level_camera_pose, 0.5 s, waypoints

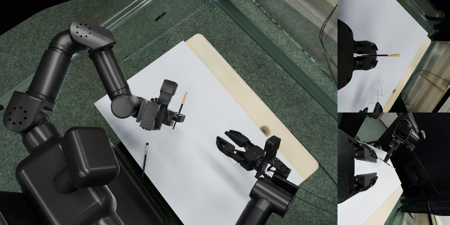R 210 1171 251, -66 37 66, 75 44 50, 38. L 39 1225 345, 37 90 24, 87 -24 -43, 6. Camera 1325, 0 96 28, 100 0 0
R552793313434537566575544550038 L510806336537590524587476457006

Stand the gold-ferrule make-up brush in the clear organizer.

R539792328427535559565561545037 L508802337555580525572471437000
